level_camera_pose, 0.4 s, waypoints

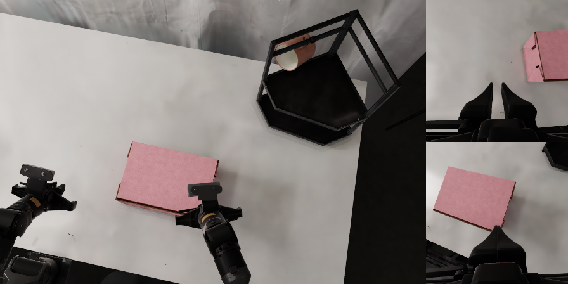R -22 1096 139, -16 90 40, 98 12 13, 0. L -416 1108 192, 14 86 49, 96 0 -27, 19. Camera 1272, 0 96 28, 100 0 0
R495774285484590540598512513000 L396777298514586549596500473019

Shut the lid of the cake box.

R507774277488588546599505515000 L396777298513586548596500473020
